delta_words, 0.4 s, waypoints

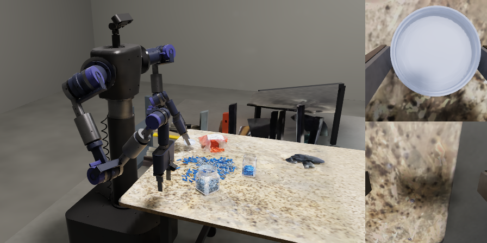R -78 761 1316, 0 100 0, -31 0 -95, 90. L 34 823 1918, 42 91 1, 2 0 -100, 69. Camera 874, 0 34 94, 100 0 0

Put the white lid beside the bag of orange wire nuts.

R down 2 away 1 tipaway 0 L left 22 down 18 away 1 tipaway 0 close 5
